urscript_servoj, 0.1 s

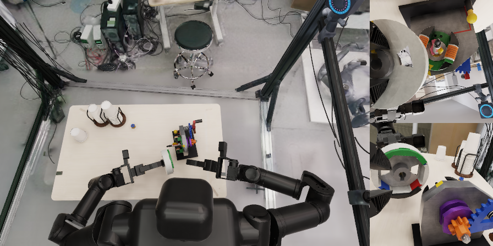R joints 141 -109 -101 -133 -123 9 -6, 288 -24 158, 25 86 -45, 9 -49 -87, 29. L joints 20 52 -9 -107 93 41 -36, 292 126 116, 31 -95 -8, -20 -15 97, 42. Camera 48 -5 1288, 38 0 -93, 0 -100 -1
servoj([2.4603, -1.8943, -1.7674, -2.3190, -2.1418, 0.1646, -0.1001]) # right
rq_move(178) # right
servoj([0.3550, 0.9038, -0.1557, -1.8674, 1.6162, 0.7091, -0.6344]) # left
rq_move(141) # left

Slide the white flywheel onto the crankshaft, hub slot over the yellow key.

servoj([2.3993, -1.8819, -1.7971, -2.3569, -2.1605, 0.2099, -0.2066]) # right
rq_move(177) # right
servoj([0.4529, 0.9022, -0.1017, -1.9446, 1.5708, 0.6163, -0.6029]) # left
rq_move(255) # left
